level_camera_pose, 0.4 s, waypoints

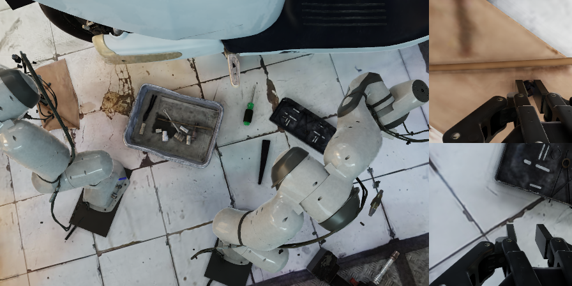R 505 1202 283, -18 98 3, -94 -18 28, 30. L -783 1319 387, 0 100 0, -82 0 57, 17. Camera 1338, -3 99 14, 100 3 0
R626801321482598503406482528030 L304830347500600500418500557017

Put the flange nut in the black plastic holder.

R626801321482598503406482528031 L312818346501600499418501558000
